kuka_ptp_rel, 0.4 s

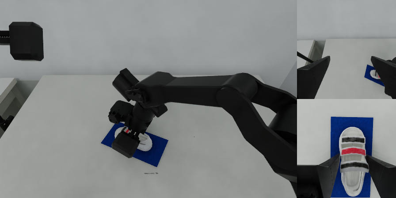R joints 45 131 101 -43 -6 -20, 343 74 29, 13 29 -95, 91 -40 0, 47. L joints 0 71 81 -49 0 1, 351 298 329, 77 0 -63, -1 -100 -1, 86. Camera 2 17 523, 72 1 -69, 1 -100 -1

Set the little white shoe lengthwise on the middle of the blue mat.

R: PTP_REL {A1 -0.19, A2 0.01, A3 0.20, A4 -0.33, A5 -0.33, A6 -0.44}
R: GRIP(69.0)
